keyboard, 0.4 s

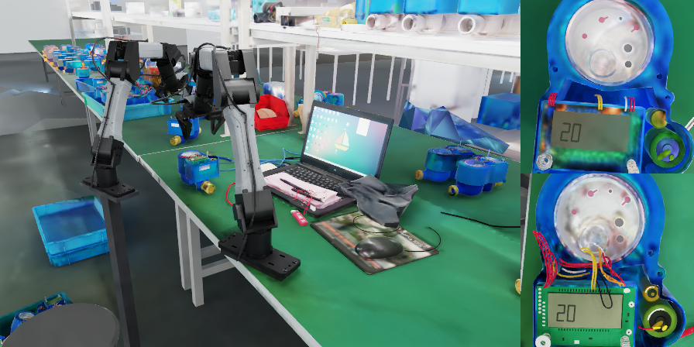R -187 359 1228, -20 95 24, 78 0 63, 97. L -343 363 1703, 14 89 44, 96 -1 -29, 98. Camera 544, 0 37 93, 100 0 0

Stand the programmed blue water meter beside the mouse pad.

R> a11 f12 w13 L> d9 f11 w20
